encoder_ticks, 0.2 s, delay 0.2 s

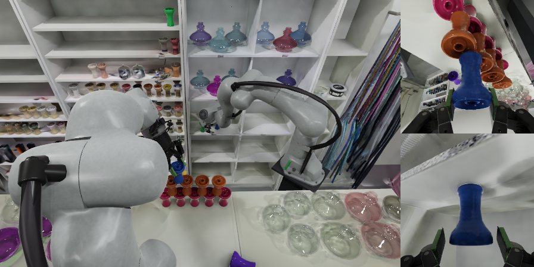R joints 19 71 -27 -87 -55 151 -46, 675 -641 71, 21 -72 -66, 96 29 -1, 79. L joints 16 1 -56 -124 -26 101 -41, 266 110 455, -53 -11 -84, 19 -98 0, 54. Camera -206 473 1136, 53 -55 -65, -72 -69 0
2263,2858,1740,1058,1427,3763,1525,79,2225,2059,1409,643,1758,3198,1584,54

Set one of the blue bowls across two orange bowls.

2265,2850,1739,1050,1425,3763,1525,80,2227,2058,1407,642,1758,3199,1581,14
